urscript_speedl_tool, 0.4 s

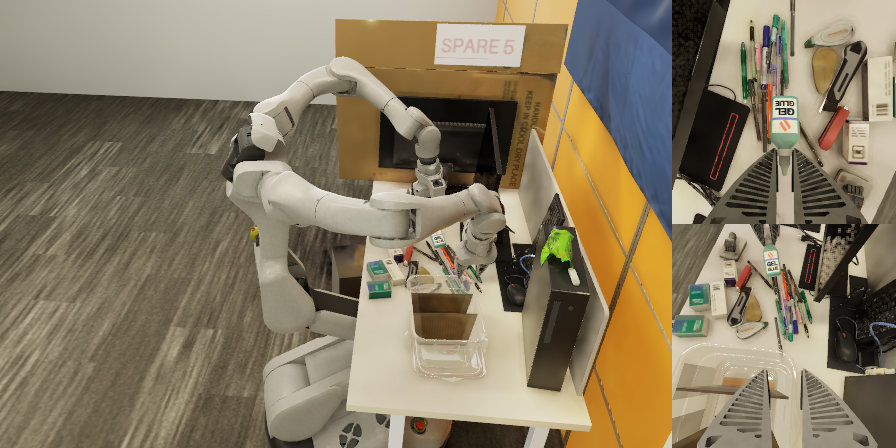R 376 1060 1306, 6 90 43, 99 -9 5, 43. L 324 1121 1651, 14 99 2, -97 14 -21, 19. Base. Camera 1245, 0 56 83, 100 0 0

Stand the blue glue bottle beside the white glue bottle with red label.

speedl(in_tool([0.000, 0.000, 0.000, 0.00, 0.00, 0.00]), a=5) # right
rq_move(210) # right
speedl(in_tool([-0.070, -0.039, -0.020, 0.10, -0.61, 0.34]), a=5) # left
rq_move(242) # left
set_base([0.000, 0.000, 0.000])
